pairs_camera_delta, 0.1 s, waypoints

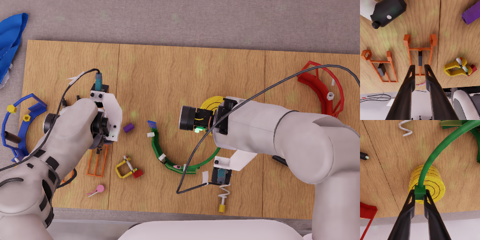R 80 29 934, 0 20 98, -98 -17 4, 11. L -164 48 1008, -3 36 93, 99 16 -3, 14. Camera 1058, 0 -18 -98

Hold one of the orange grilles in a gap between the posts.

R: position x=+2 y=+3 z=-1 rotation rx=-0.1 ry=+0.9 rz=+2.3 grip=-11 | L: position x=+0 y=+0 z=+0 rotation rx=-0.2 ry=-0.1 rz=+0.6 grip=-1
